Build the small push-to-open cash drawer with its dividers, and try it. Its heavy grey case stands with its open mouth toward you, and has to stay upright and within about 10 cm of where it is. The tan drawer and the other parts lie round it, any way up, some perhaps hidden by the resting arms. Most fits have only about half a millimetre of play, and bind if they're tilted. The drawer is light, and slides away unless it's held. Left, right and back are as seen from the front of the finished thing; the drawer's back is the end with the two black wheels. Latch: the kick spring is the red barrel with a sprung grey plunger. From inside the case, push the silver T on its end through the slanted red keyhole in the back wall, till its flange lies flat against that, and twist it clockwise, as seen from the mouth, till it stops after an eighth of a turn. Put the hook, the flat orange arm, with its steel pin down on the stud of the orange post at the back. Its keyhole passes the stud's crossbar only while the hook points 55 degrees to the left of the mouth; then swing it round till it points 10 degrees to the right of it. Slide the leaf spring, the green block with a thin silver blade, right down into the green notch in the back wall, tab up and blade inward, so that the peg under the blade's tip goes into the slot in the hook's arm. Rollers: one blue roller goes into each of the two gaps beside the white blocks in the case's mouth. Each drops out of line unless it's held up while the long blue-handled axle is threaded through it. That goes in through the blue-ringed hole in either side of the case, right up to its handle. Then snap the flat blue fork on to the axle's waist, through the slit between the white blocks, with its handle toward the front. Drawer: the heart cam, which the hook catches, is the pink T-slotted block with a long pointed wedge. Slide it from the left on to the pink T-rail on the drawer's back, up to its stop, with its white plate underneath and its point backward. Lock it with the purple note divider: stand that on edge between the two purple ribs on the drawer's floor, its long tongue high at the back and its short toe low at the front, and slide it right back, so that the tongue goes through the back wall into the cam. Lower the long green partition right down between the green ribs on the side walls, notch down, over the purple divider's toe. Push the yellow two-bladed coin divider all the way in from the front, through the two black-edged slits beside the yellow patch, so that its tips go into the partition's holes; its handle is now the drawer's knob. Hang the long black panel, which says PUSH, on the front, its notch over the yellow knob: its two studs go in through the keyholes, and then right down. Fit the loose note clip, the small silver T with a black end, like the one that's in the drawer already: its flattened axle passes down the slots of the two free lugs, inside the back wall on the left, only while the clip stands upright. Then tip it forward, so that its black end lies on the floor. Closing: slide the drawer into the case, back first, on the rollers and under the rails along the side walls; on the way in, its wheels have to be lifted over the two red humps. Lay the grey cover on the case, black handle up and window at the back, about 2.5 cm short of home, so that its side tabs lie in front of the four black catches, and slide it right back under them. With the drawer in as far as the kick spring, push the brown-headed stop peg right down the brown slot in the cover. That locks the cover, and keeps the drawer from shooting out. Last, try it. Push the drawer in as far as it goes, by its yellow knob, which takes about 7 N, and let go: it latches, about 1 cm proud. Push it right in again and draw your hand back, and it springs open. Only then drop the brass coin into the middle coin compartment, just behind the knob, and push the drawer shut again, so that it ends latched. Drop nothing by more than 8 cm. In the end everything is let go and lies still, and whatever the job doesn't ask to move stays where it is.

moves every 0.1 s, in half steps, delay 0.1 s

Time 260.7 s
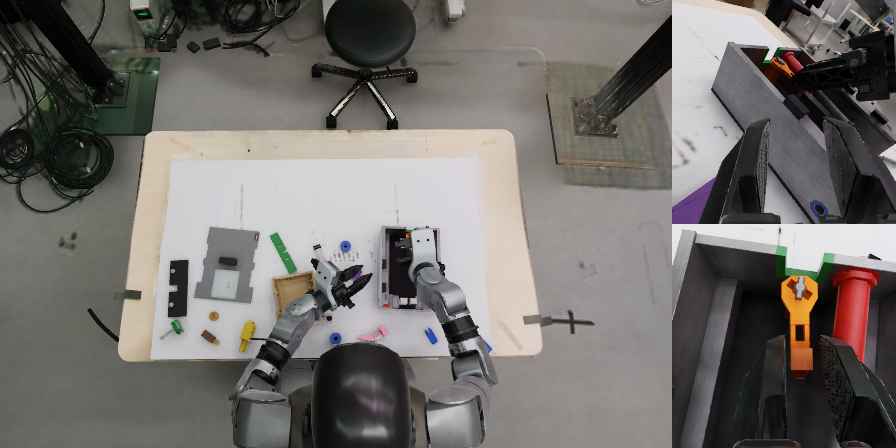C572 R547767325494576565599498511017e566724255 L521757310580518558558451435029e464731244

hold
hold
hold
R500498504
R500496506500500498500
R498496504
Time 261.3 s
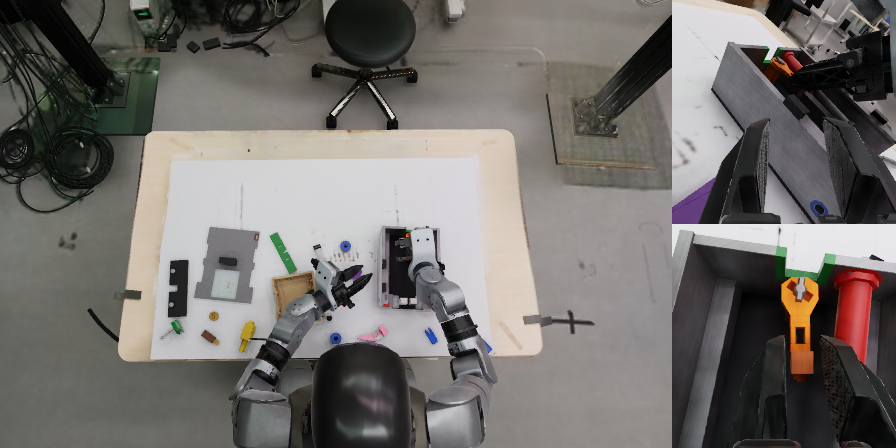C572 R547767326494575565599498511017e566724255 L521757310580518558558451435029e464731244

hold
hold
hold
hold
R500500500500498500482
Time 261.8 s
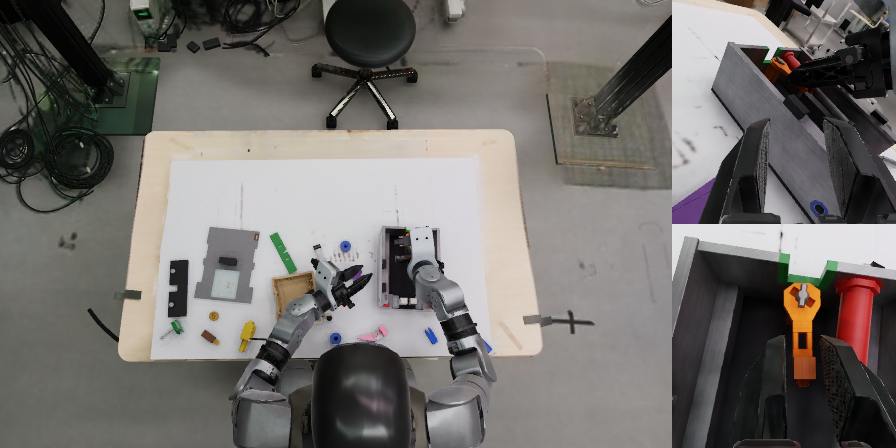C572 R547767326494576565599497512017e566724256 L521757310580518558558451435029e464731244

R500500500500500500482
R500500500500500500490
R502500500500500500490
R500500500500500500490
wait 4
R500498500496494500490
R500498500492490500490
R502500500494492500490
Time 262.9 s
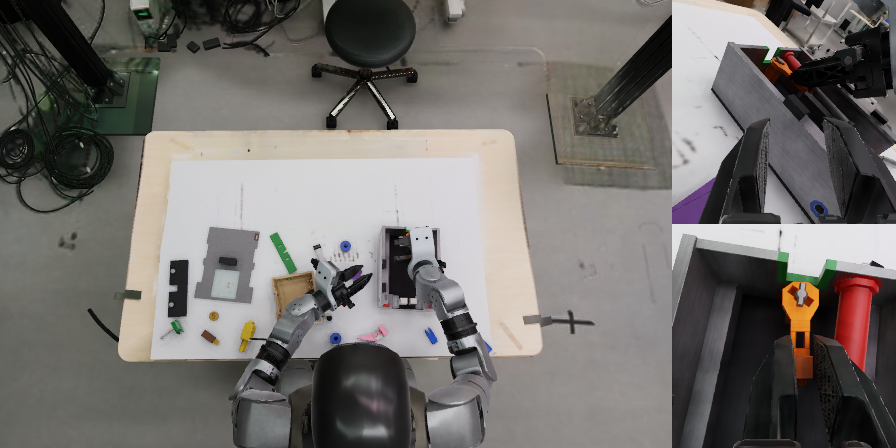C572 R547767326494576564599496513011e566723256 L521757310580518558558451435029e464731244

hold
hold
hold
hold
hold
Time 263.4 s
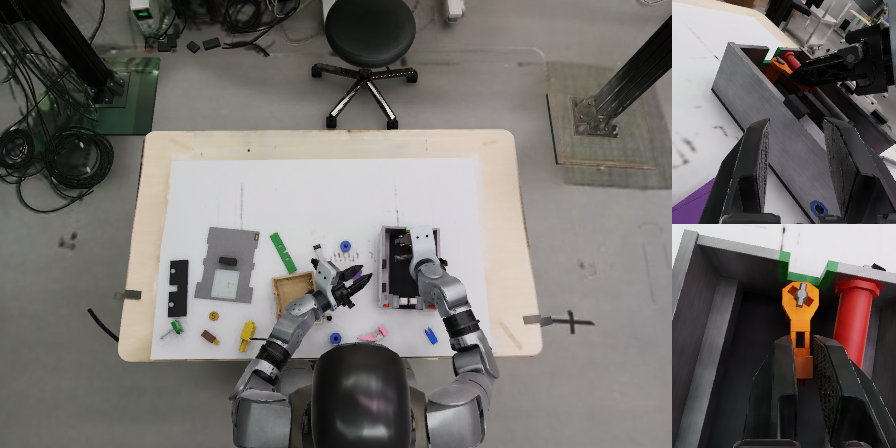C572 R547767326493578563599497516011e567722257 L521757310580518558558451435029e464731244

hold
hold
R500500500500500500514
R500500500500500500513
R500500500500500500510
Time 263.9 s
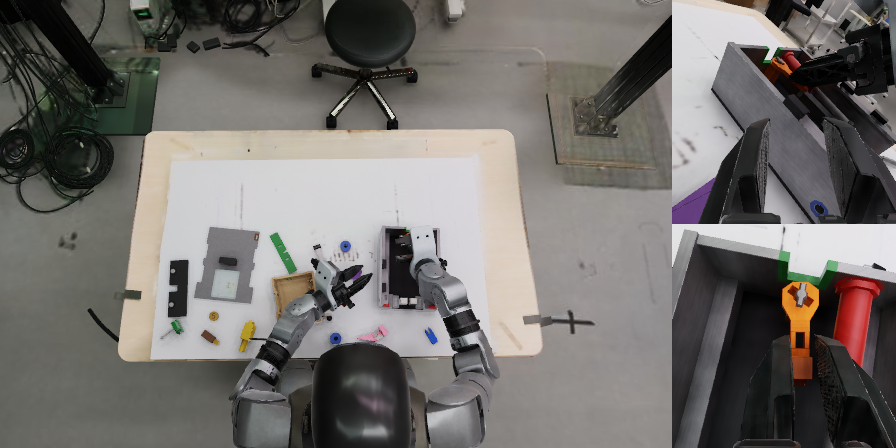C572 R547767326492578563599497516017e567722257 L521757310580518558558451435029e464731244

hold
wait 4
R500490492
R501480484
R503474478
R505474474
